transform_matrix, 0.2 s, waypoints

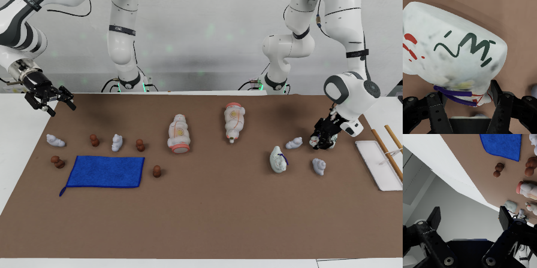R 481 -510 261, 58 69 -45, -80 34 -50, 84. L 448 504 17, -2 -16 -99, 99 -13 0, 63. Camera 1036 -40 875, -59 2 -80, 1 100 2
right matrix: 0.188 -0.796 0.576 0.481 -0.641 0.344 0.686 -0.510 -0.744 -0.498 -0.446 0.261; gripper: 0.084
left matrix: 0.130 0.991 -0.023 0.448 0.978 -0.132 -0.164 0.504 -0.166 -0.001 -0.986 0.017; gripper: 0.063

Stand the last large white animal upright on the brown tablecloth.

right matrix: 0.189 -0.796 0.575 0.481 -0.640 0.344 0.687 -0.510 -0.744 -0.498 -0.445 0.261; gripper: 0.085
left matrix: 0.113 0.993 -0.023 0.452 0.978 -0.115 -0.176 0.497 -0.177 -0.002 -0.984 0.015; gripper: 0.022
